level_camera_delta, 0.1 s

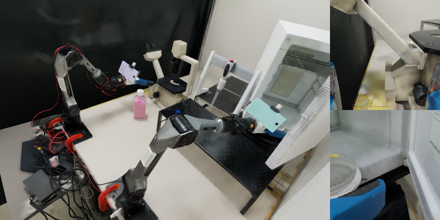R 588 535 674, 90 16 40, 40 3 -91, 125. L -51 613 1151, 72 10 69, 68 9 -73, 139. Camera 855, 7 60 79, 99 -12 0

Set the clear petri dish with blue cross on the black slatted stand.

R506504513500499499501 L500500500
